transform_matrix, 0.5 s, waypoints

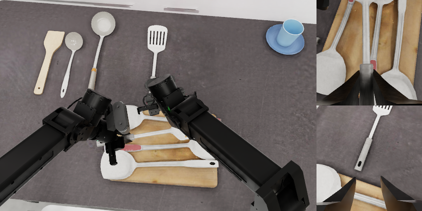R 411 9 114, 59 21 -78, 35 -94 1, 38. L 278 102 103, 17 -51 -84, -96 -27 -3, 19. Camera 35 1 854, 43 2 -90, 9 -100 2
right matrix: 0.726 0.351 0.592 0.411 0.280 -0.936 0.212 0.009 0.628 0.012 -0.778 0.114; gripper: 0.038
left matrix: 0.211 -0.963 0.167 0.278 -0.815 -0.267 -0.515 0.102 0.540 -0.028 -0.841 0.103; gripper: 0.019

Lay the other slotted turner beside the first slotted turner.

right matrix: 0.407 0.849 0.336 0.327 0.655 -0.528 0.541 -0.040 0.636 0.000 -0.771 0.126
left matrix: 0.660 -0.602 0.450 0.374 -0.513 -0.798 -0.316 0.142 0.549 -0.023 -0.835 0.091; gripper: 0.000
